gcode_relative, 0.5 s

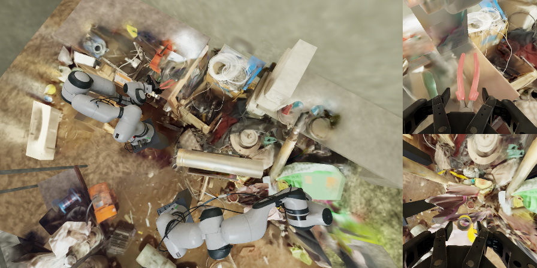R 676 -477 295, -19 3 -98, 93 -33 -18, 55. L 277 688 22, 66 12 -74, 7 -99 -9, 71. Camera 346 -29 1394, 6 13 -99, 91 -41 0

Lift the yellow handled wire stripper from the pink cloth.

T1 G91 G1 X-4.0 Y0.8 Z-16.8 A-0.2 B0.5 C0.0 S55.2
T2 G91 G1 X0.1 Y-0.3 Z0.1 A0.0 B0.0 C0.0 S71.8
